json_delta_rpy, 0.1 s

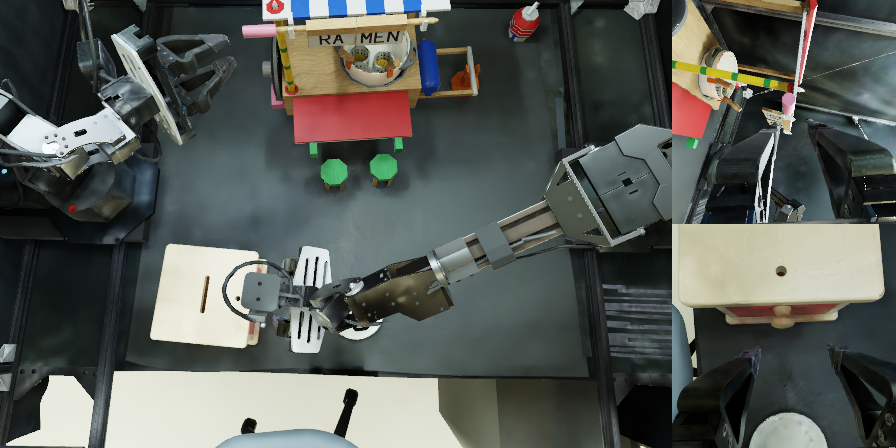R -193 122 85, 7 59 -81, 100 -8 3, 59. L 88 175 329, 73 -65 -19, 26 2 96, 23. Camera -239 26 818, 22 1 -97, 2 -100 -1

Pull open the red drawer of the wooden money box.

{"right": {"position": {"x": 0.0, "y": 1.3, "z": -2.2}, "grip": 1.00}, "left": {"grip": 0.37}}
